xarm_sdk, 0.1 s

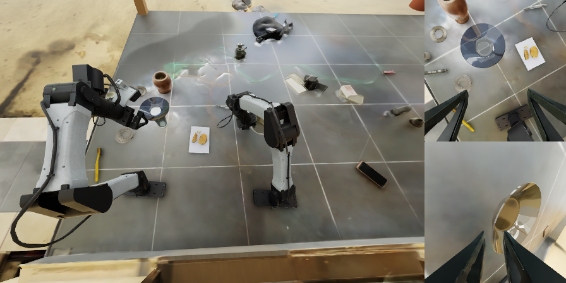R 376 -210 36, 9 -54 -84, 15 -82 55, 31. L 234 316 261, 42 -18 -89, -38 -92 1, 98. Camera -95 1 750, 45 1 -89, 7 -100 3
right.set_servo_cartesian([376.5, -210.4, 36.0, 146.7, 0.7, 10.1])
right.set_gripper_position(269)
left.set_servo_cartesian([234.0, 316.5, 260.6, 179.5, -27.5, -22.2])
left.set_gripper_position(846)

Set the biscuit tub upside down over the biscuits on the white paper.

right.set_servo_cartesian([379.1, -208.6, 34.0, 146.8, 0.9, 11.3])
right.set_gripper_position(278)
left.set_servo_cartesian([234.1, 316.4, 260.8, 179.6, -27.5, -22.2])
left.set_gripper_position(848)
